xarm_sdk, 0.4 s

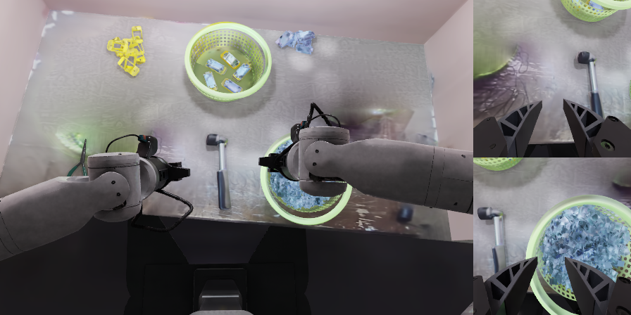R 337 -147 126, 22 4 -97, -4 -100 -6, 38. L 339 123 101, 33 -18 -93, -1 -98 18, 40. Camera 150 1 869, 27 -5 -96, -1 -100 4
right.set_servo_cartesian([337.3, -147.3, 126.4, -176.7, -12.7, -3.2])
right.set_gripper_position(361)
left.set_servo_cartesian([339.0, 123.1, 100.8, 169.0, -18.8, 2.9])
left.set_gripper_position(379)

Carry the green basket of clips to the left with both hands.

right.set_servo_cartesian([331.2, -167.6, 126.0, -175.8, -13.1, -4.2])
right.set_gripper_position(350)
left.set_servo_cartesian([333.0, 96.9, 103.7, 168.3, -18.6, 3.1])
left.set_gripper_position(367)
